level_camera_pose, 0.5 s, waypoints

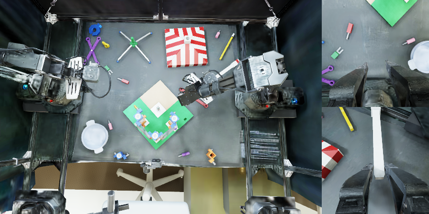R 234 878 284, 67 52 53, 59 7 -81, 16. L -273 721 217, 34 94 -1, -2 -1 -100, 29. Camera 935, 0 98 18, 100 0 0
R559720321567552553559507419016 L432680304534594499498499400029

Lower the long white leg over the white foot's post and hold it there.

R541697312547580537521530407000 L432680304534594499497500400029
